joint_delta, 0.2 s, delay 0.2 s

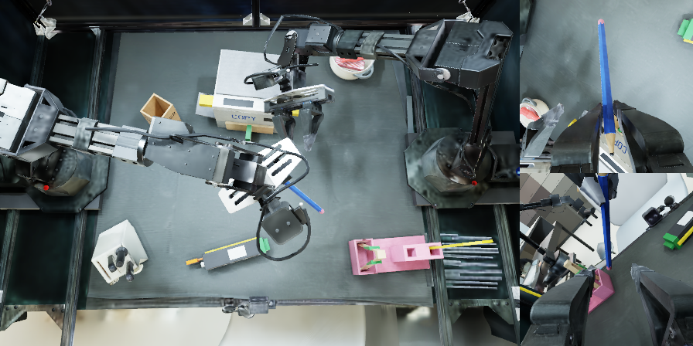R joints -30 25 6 68 108 -85, -2 -85 209, -99 2 -14, 12 74 -67, 35. L joints -14 17 -21 12 71 41, -76 -45 250, 9 -42 -90, -51 76 -40, 10. Camera -236 -4 906, 25 0 -97, -1 -100 0

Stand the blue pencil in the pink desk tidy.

R524512471517516507499 L500500500500500500490
